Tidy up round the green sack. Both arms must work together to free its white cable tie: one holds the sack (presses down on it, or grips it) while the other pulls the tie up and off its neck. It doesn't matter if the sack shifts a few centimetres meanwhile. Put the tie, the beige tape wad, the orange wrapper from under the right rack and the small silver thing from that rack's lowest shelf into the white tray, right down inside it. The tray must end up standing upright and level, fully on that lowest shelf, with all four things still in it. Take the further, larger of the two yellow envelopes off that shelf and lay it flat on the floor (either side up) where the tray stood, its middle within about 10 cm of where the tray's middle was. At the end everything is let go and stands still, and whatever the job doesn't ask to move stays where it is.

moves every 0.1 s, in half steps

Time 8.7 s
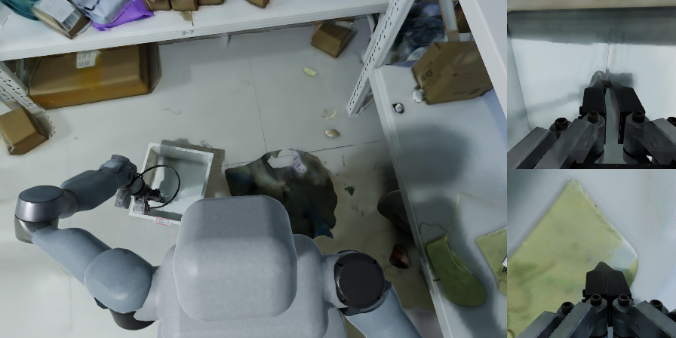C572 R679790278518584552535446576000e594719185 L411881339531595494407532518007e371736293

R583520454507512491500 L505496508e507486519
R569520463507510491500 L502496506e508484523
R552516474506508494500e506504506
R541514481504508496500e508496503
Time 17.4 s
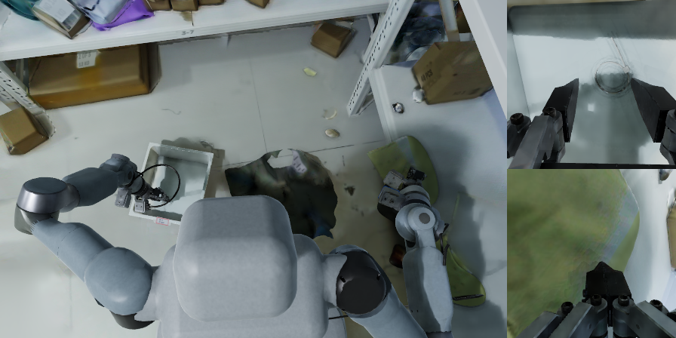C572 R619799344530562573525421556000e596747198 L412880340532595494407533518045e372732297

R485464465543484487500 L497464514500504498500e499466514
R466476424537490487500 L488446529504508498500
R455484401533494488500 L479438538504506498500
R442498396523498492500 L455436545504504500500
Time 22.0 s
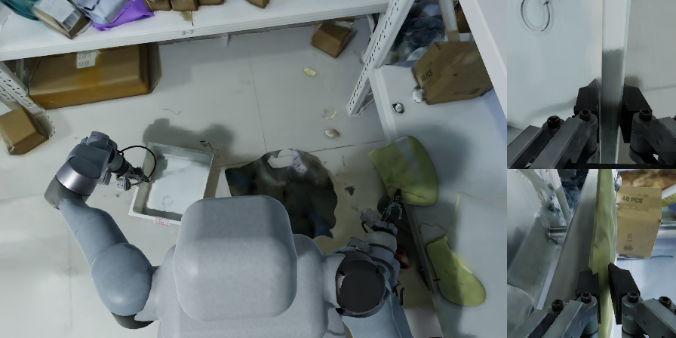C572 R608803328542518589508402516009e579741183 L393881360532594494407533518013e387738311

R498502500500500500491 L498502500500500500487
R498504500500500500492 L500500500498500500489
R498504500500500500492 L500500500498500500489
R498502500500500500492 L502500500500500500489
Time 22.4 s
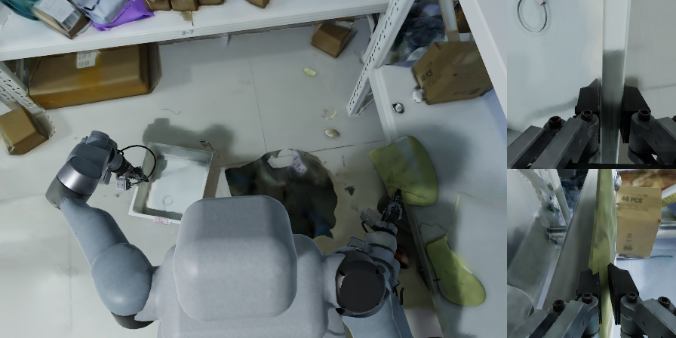C572 R609803328542518589508402516008e579741183 L393881360532594494407533517012e387738312

R484496501500494496492 L502488500500506500490
R470488504499488490492 L502474502500510500490
R447482510499482486492 L503448510500510500490
R431478515501478484493 L501432514502512500490
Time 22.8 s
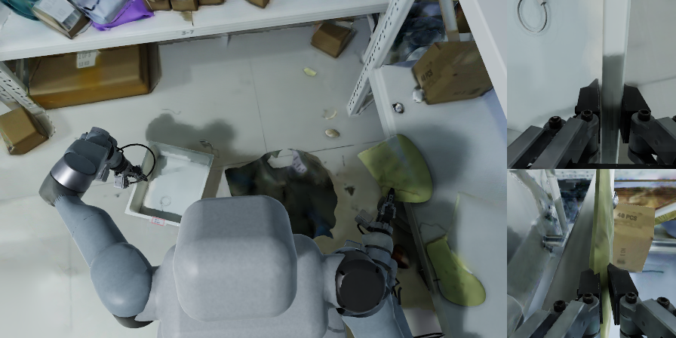C572 R601801329534516593498401517007e582740184 L393875360531595492408532524012e385732312

R407480519501472486493 L501420516502510498490
R393486522499470486494e512498505 L503416512500508498490
R377498523499470490495e507512510 L503412512500506498490e482420503
R372506526500470496495 L505410512e486420503
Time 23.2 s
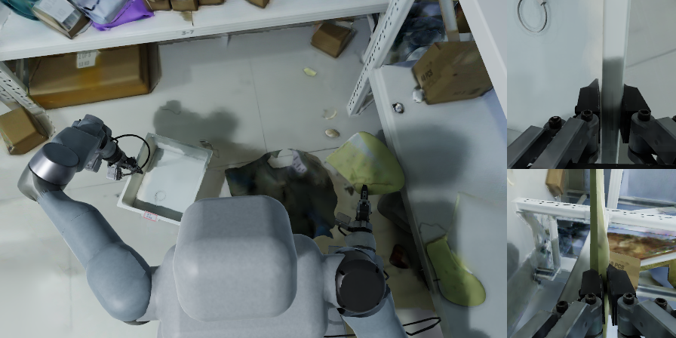C572 R579801333516515598486403517005e585740186 L393859362531595490410532529012e381717313

R368516526498468498496 L501410510
R370522526496470500496 L497412508
R369530524494470502496e508544531 L499414510500498500490
R369534522494470504496e507548536 L503414512500494500490
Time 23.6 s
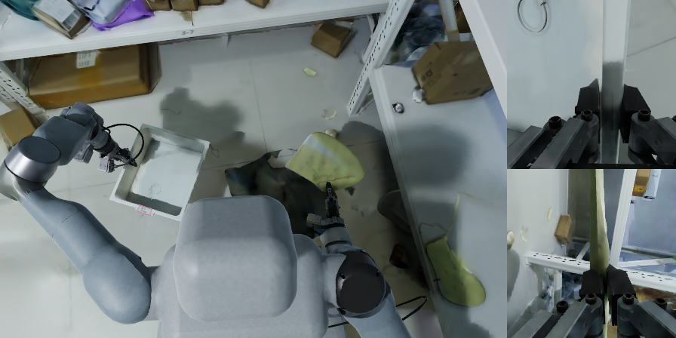C572 R552808337494520598482403519005e589747192 L392842363531595490409532527012e377704310

R375540519492470505496 L505422512502490500490e495430490
R375542517492468503496 L505430510502488498490e501432492
R377544517492468503496 L498444502500490500490
R377548515490468503496 L500456504500488500490
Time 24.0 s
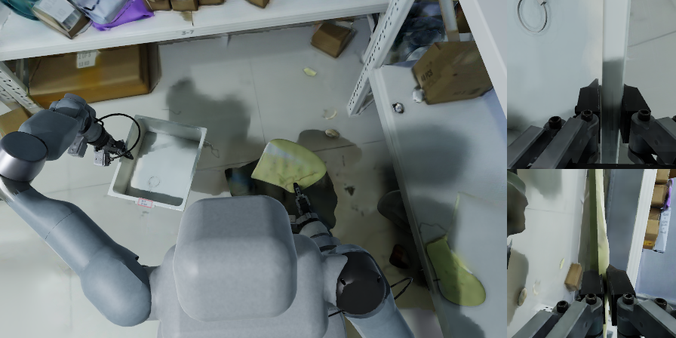C572 R526819339472528592480405523005e590757201 L392830365532595493408532520012e376693308

R379550513490468501496 L504474502500492500490e512468505
R379550513490470501496 L504488502e526474520
R381554513490470501496 L498496498
R381554513490470501496 L498498498
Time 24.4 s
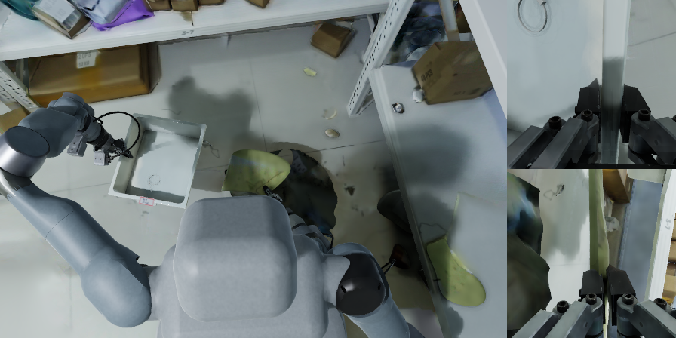C572 R502831340452536580475407527005e588769213 L393828365532595494407532518012e379689310

R383556513490470499496 Le521486518
R383556513490472499496 L502496504e530484524
R383558513492474499496 L496496500
R385560513492476497496
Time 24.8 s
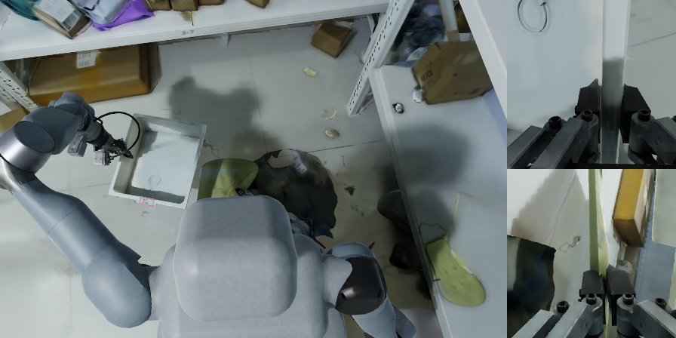C572 R478845341438543566467410529005e580781227 L393828364532595493407532518012e382687312

R384564511490476497496
R385562513492478497496 Le534486526
R391564512494480496496e447538590 Le536486527
R392564508496478496496e449530596 L492500499
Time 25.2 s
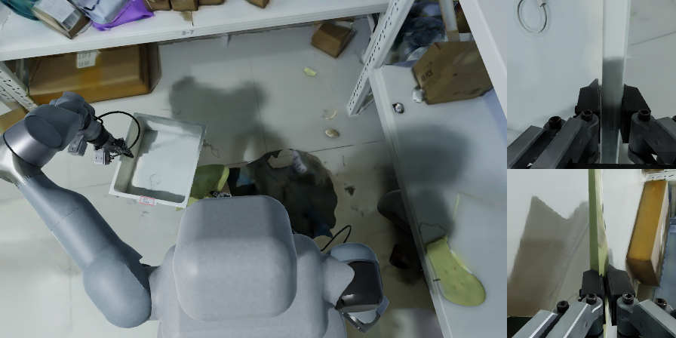C572 R455858342430549552460413529004e568789243 L393827365532595494407532518012e385686314

R408560507498480496496 L496500498
R418552508498484498496
R438544505500486500496 Le521494514
R452536504500488500496e479504564 Le521494514
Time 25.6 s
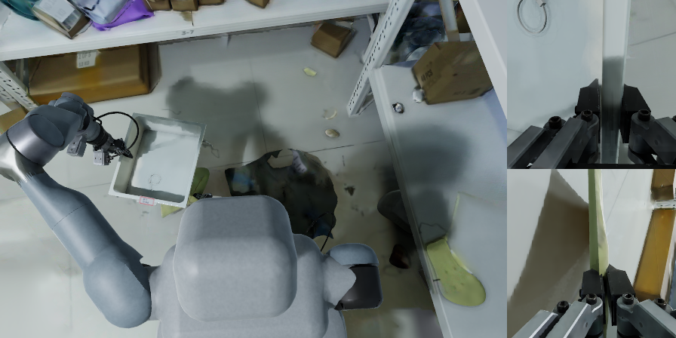C572 R439868343425550543457413526004e558793256 L393827365532595494407533518012e386685315

R466528505500492498496e490500559
R474526500502492498496
R484528495500494498496
R489530493500494496496
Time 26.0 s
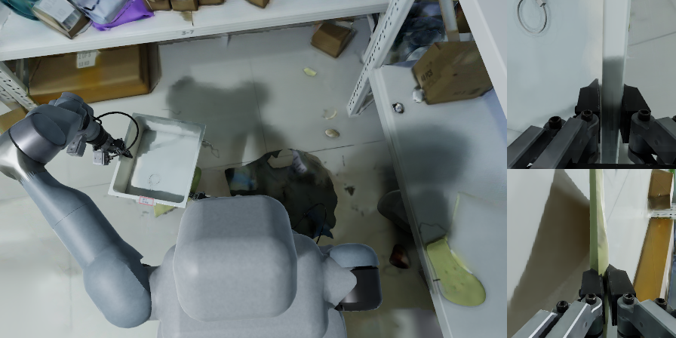C572 R432870344423548541457413523005e555793264 L392827365532595494407532518012e387685316

R499524492500496496496e502498522
R507520489e509498515
R509518491
R509518491
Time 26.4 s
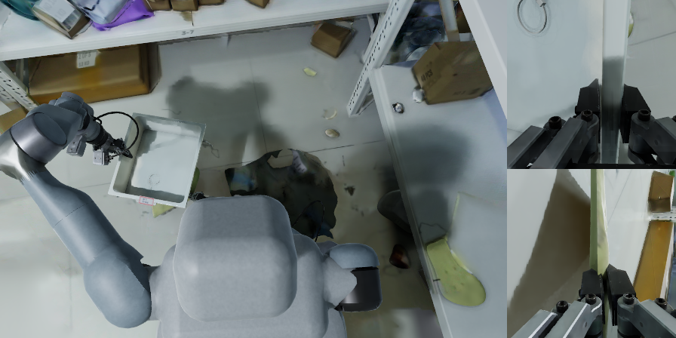C572 R431871344422548540457412522005e555792266 L393827365532595494407532518012e387685316

R511518491
R511516491
R509516491
R509516491
R512530493498498496540
R512542493498498496540
R506538498500500498540
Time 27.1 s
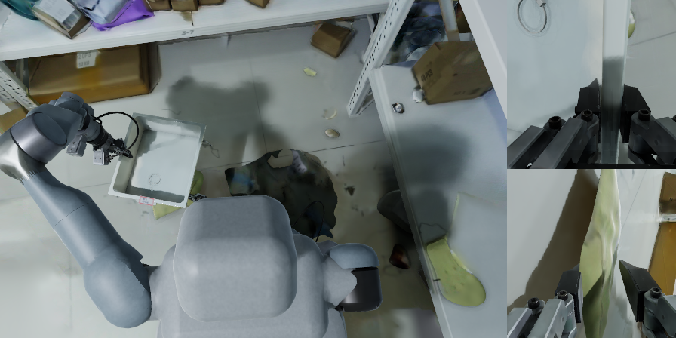C572 R434877342423551539455414523039e554792267 L393827365532595494407532518012e387685316

R494524504502500500540
R496516504500500500530e498496528
R500510506500500500518e506496530
R506502502504498500506
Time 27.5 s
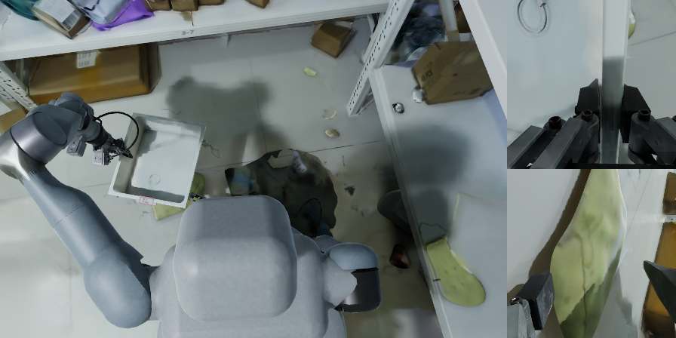C572 R433881342423551539454414523074e554792270 L393827365532595494407532518012e387685316

R512500497
R521496488
R525492484
R534494477e546494495
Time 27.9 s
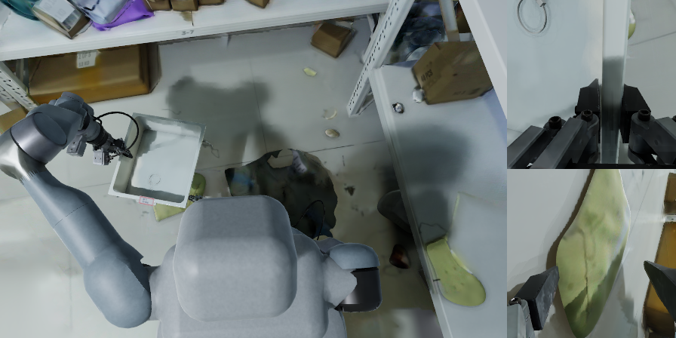C572 R438881339424551539454414523075e558792268 L393827365532595494407532518012e387685316

R538494473e552492494
R531470488494508506500
R521446506487518513500
R522426522483528519500
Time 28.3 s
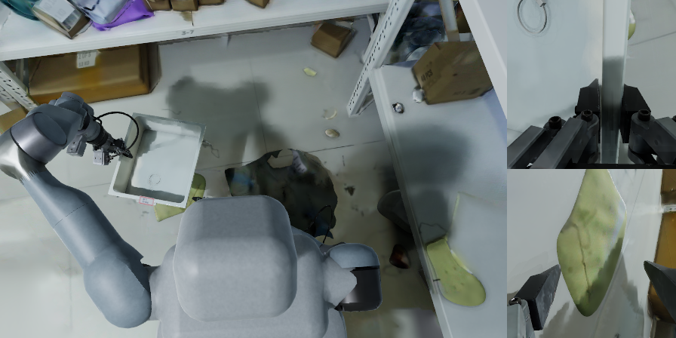C572 R444875337424550542461414533075e567790264 L393827365532595494407532518012e387685316

R534420530480534524500
R547420533476538528500
R557420540474540530500
R566428545472542530500e530488448
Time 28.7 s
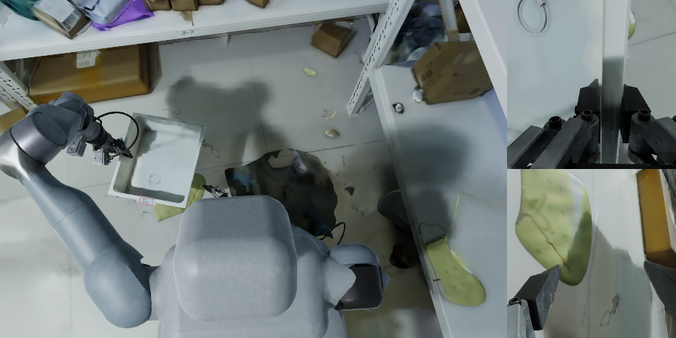C572 R454861343428545553490418557075e573789253 L393827365532595494407532518012e387685316

R572434549472544530500
R578444550476544532500 L514502499500496500490
R582450554476544532500 L530502500500492500490
R591460559476546530500 L552502496500492500490
